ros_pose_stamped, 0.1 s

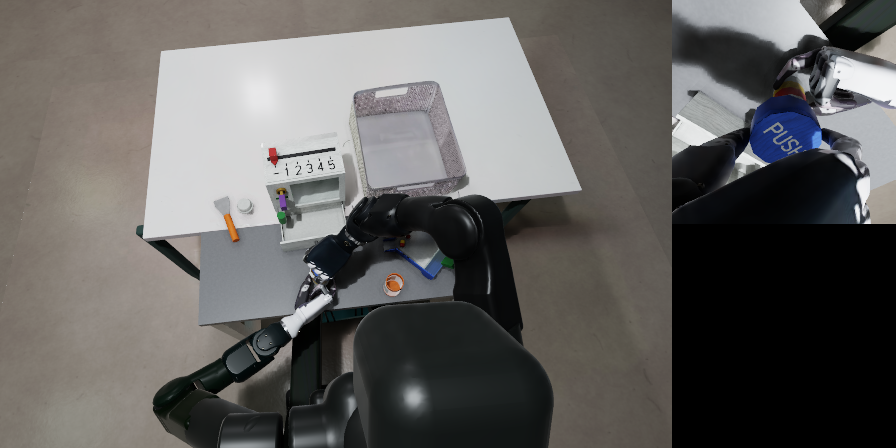R 353 81 129, 13 13 -98, -74 67 -1, 60, tips -15 71 175, -16 146 184, -23 96 122, -42 99 120, -60 102 115. L 360 98 34, 98 -10 -15, -10 -100 -1, 44, tips -4 91 170, -6 152 180, 4 105 117, 24 109 118, 42 111 116. Camera 63 58 1043, 40 -1 -91, -8 -100 -2
right_pose: {position: {x: 0.3534, y: 0.0810, z: 0.1295}, orientation: {x: -0.403, y: 0.911, z: 0.034, w: 0.085}}
right_gripper: {position: 0.0601}
right_thumb: {thumb_x: -0.0152, thumb_y: 0.0705, thumb_z: 0.1752}
right_index: {index_x: -0.0164, index_y: 0.1462, index_z: 0.1838}
right_middle: {middle_x: -0.0232, middle_y: 0.0959, middle_z: 0.1220}
right_ring: {ring_x: -0.0424, ring_y: 0.0993, ring_z: 0.1196}
right_little: {little_x: -0.0604, little_y: 0.1018, little_z: 0.1150}
left_pose: {position: {x: 0.3604, y: 0.0981, z: 0.0340}, orientation: {x: 0.758, y: -0.040, z: 0.650, w: 0.029}}
left_gripper: {position: 0.0443}
left_thumb: {thumb_x: -0.0042, thumb_y: 0.0915, thumb_z: 0.1700}
left_index: {index_x: -0.0063, index_y: 0.1522, index_z: 0.1799}
left_middle: {middle_x: 0.0044, middle_y: 0.1051, middle_z: 0.1169}
left_ring: {ring_x: 0.0240, ring_y: 0.1092, ring_z: 0.1177}
left_little: {little_x: 0.0419, little_y: 0.1114, little_z: 0.1162}

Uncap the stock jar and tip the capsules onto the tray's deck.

right_pose: {position: {x: 0.3490, y: 0.0482, z: 0.1317}, orientation: {x: -0.401, y: 0.910, z: 0.043, w: 0.093}}
right_gripper: {position: 0.0156}
right_index: {index_x: -0.0163, index_y: 0.1467, index_z: 0.1838}
left_pose: {position: {x: 0.3603, y: 0.0980, z: 0.0340}, orientation: {x: 0.758, y: -0.041, z: 0.651, w: 0.029}}
left_gripper: {position: 0.0000}
left_thumb: {thumb_x: -0.0042, thumb_y: 0.0913, thumb_z: 0.1700}
left_index: {index_x: -0.0063, index_y: 0.1519, index_z: 0.1799}
